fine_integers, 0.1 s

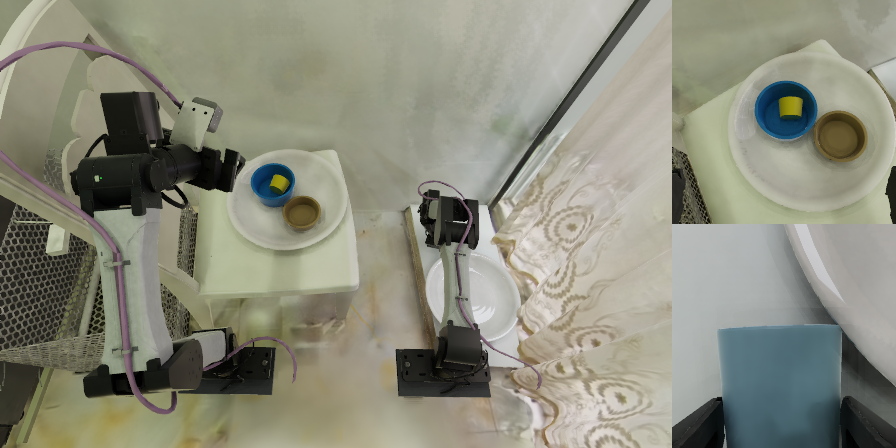R 463 -396 88, -1 -53 -85, -90 37 -22, 51. L 291 224 748, 71 -27 -65, -35 -94 0, 90. Camera -132 20 1257, 49 -2 -87, 1 -100 2
46268,-39578,8819,14750,-23335,6576,5072,29066,22400,74750,26805,-4788,12365,8960

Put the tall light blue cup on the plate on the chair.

47518,-39747,10780,14753,-23554,6812,3976,29068,22401,74756,26804,-4788,12366,8960
